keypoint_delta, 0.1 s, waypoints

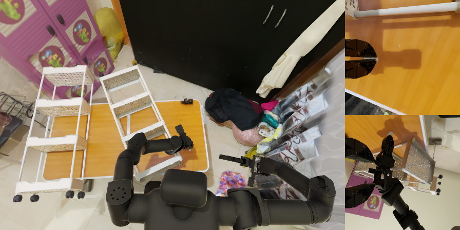R 307 1136 214, -93 26 27, -31 -94 -15, 46. L 133 1373 325, 16 99 5, 90 -17 41, 3. Camera 1427, 1 92 39, 100 -1 0

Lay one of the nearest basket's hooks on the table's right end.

R500500500501504500499495500 L503515498495500498504499501
